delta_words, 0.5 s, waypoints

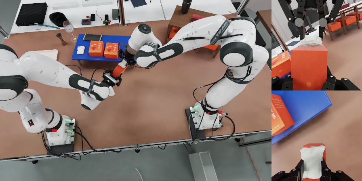R -100 883 637, -38 92 7, 77 36 -52, 37. L -145 934 597, 47 26 85, 77 35 -53, 50. Camera 1136, -2 90 43, 100 2 0

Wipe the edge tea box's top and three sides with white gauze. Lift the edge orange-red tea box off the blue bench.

R left 28 up 27 near 94 tipright 1 close 37 L right 2 up 7 away 3 tipright 1 close 39
